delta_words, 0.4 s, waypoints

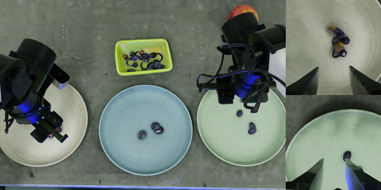R 197 801 279, -1 100 0, 100 1 5, 24. L -201 796 223, -1 100 -2, 76 -1 -65, 34. Camera 866, 1 94 34, 100 -1 0

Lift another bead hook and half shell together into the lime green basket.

R right 22 up 2 near 15 tipnear 1 cw 2 tipright 1 close 1 L right 22 down 3 away 8 cw 1 close 1
